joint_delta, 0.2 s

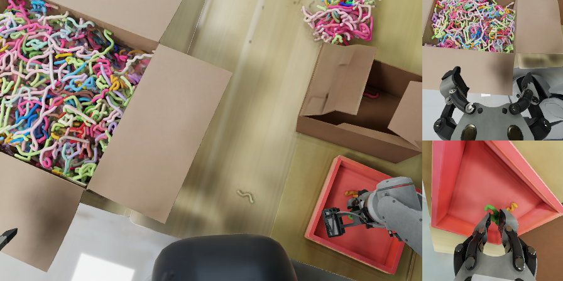R joints 33 -4 -59 -117 -66 -50 33, 261 -379 63, 1 5 -100, 98 18 2, 16. L joints 122 -65 -164 -129 -3 -40 -82, 247 455 331, 75 -29 -60, -35 -94 2, 121. Camera 186 4 1259, 22 -1 -98, -2 -100 0

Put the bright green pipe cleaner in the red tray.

R496496499503499502499484
